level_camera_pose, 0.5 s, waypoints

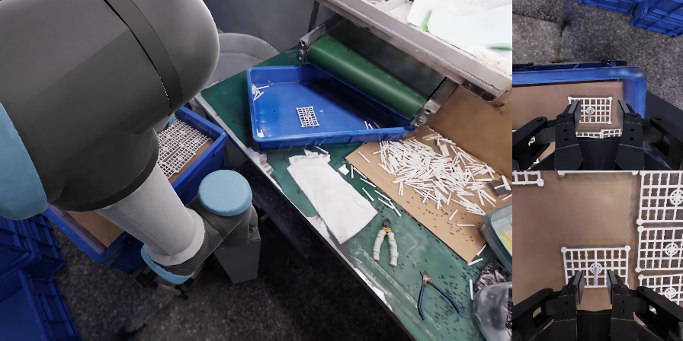R -418 694 345, -5 100 -5, 62 7 78, 28. L -649 598 336, -6 100 -3, -80 -3 60, 42. Camera 729, 1 87 50, 100 -1 0
R395674336495600495562507578028 L338650334494600497420497560042

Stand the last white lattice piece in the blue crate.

R396662336496600495563506578042
